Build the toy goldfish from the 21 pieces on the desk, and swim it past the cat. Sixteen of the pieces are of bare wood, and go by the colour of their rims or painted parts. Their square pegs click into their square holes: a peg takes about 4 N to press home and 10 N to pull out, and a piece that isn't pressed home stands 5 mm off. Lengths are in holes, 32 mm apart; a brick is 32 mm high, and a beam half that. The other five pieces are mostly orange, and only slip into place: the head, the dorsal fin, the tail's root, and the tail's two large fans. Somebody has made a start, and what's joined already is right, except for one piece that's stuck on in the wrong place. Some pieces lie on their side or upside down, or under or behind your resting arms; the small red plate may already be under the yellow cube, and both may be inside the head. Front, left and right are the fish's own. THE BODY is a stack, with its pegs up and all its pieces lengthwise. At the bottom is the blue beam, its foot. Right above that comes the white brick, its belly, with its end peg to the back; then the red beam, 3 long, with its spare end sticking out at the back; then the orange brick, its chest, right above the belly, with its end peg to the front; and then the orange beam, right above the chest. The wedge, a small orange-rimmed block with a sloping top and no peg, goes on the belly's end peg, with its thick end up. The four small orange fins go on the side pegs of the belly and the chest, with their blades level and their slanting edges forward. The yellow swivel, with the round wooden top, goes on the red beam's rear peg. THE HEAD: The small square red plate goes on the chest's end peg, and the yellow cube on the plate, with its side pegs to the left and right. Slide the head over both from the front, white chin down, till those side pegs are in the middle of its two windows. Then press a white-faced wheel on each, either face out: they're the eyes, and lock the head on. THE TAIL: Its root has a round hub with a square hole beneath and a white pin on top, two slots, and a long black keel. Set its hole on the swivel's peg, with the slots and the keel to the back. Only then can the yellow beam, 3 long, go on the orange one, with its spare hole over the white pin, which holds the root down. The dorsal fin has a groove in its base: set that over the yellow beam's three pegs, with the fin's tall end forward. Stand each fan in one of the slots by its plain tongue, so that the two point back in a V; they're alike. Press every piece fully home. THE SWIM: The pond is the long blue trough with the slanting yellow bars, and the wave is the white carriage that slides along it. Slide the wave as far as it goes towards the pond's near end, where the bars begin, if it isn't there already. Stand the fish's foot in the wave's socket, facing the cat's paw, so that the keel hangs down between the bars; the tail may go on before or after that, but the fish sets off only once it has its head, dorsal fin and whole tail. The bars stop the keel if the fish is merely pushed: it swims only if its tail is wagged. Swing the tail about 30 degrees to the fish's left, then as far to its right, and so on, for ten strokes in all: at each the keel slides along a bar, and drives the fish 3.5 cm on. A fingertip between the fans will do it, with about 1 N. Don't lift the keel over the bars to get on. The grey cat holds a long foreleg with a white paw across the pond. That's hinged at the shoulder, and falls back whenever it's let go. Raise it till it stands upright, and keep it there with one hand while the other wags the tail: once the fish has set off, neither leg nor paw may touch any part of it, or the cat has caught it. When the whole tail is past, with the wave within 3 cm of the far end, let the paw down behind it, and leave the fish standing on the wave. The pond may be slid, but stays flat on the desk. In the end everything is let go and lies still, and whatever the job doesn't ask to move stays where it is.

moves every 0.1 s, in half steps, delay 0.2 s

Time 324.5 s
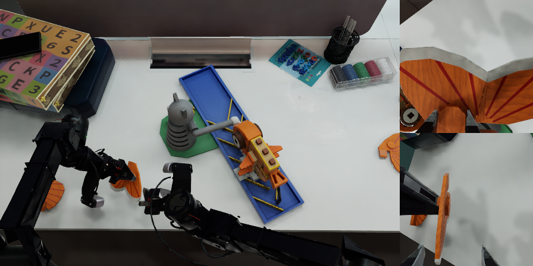C562 R466699317435551557571567521045 L453702327562578496430558541022

R488506498502502505500 L524496498494492492490
R488506498502502505500 L523496495495492490490
R490504499 L520496497494494492490
R494502500 L514496497494496492490
L510496497496498494490
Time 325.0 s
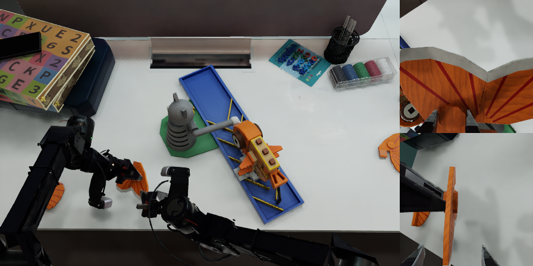C562 R463701316435548558570569521045 L457702327564577498429560537022

L508496496496498494490
L508498496496498494490
L508498496496500494490
L508498496496500494490
L506498496
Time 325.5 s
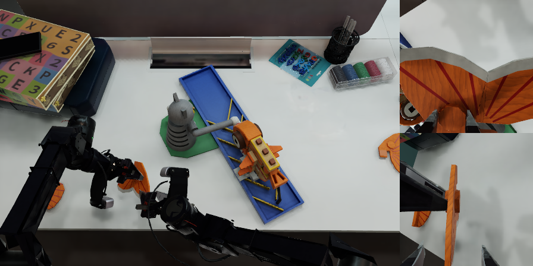C562 R463701317435548558569569521045 L457702327565576498429561536022

L503500497
hold
hold
R486508510500504500482
R472516518501506498482
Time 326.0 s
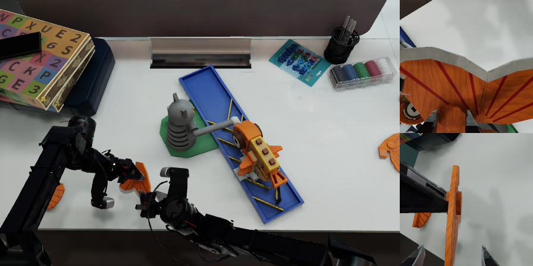C562 R463701317434547559569569521045 L458702327566575497431563535022

R476512515502504501489
R482506515
R483504517
R483504517
R486502516
